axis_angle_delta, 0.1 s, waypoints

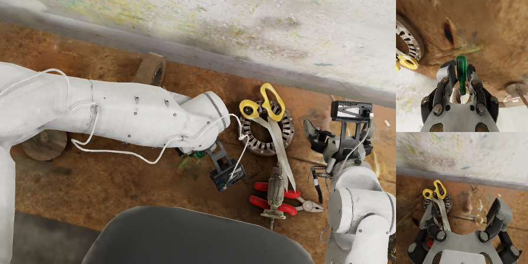R 455 -249 162, 80 11 -59, 13 -99 0, 120. L 358 35 81, 0 0 -100, -70 72 0, 22. Camera 183 -4 1022, 22 4 -97, 20 -98 0

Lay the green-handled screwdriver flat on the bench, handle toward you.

left position: -7.6 -1.0 -1.6; rotation: -0.32 0.49 -0.81 25.8; gripper: 0.0
